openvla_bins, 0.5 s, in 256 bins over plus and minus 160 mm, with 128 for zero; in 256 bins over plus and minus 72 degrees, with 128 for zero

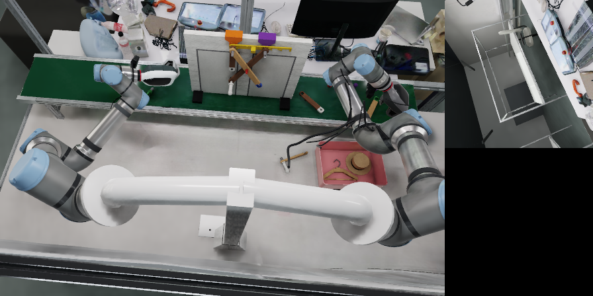R 807 -207 1561, 15 -7 99, 85 51 -9, 39, tips -35 102 203, -33 157 203, -24 122 123, -46 121 109, -64 115 91. L -247 -416 1578, 14 -51 85, 95 32 4, 13, tips 40 114 192, 37 143 193, 26 121 119, 47 120 105, 66 113 87. Camera 1623, 0 -40 -92

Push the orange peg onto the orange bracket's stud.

128 128 128 128 128 128 122 128 128 128 128 128 128 128 128 128 128 128 128 128 128 128 157 175 34 172 123 144 0 128 128 128 128 128 128 128 128 128 128 128 128 128 128 128
